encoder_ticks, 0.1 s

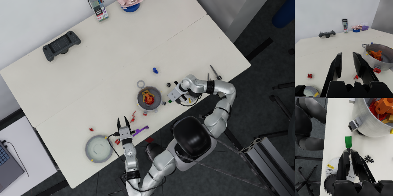R joints -51 -67 43 -23 18 39 68, 233 -103 66, -5 46 -89, 99 11 0, 6. L joints 24 67 14 -41 -60 6 7, 275 189 162, 92 -34 -19, -35 -94 -3, 25. Camera 76 163 1440, 17 -10 -98, -56 -83 -1
1469,1290,2537,1788,2254,2494,2820,6,2325,2807,2203,1582,1366,2117,2124,25

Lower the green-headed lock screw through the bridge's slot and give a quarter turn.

1437,1279,2457,1845,2334,2467,2870,0,2300,2778,2172,1629,1443,2042,2034,25
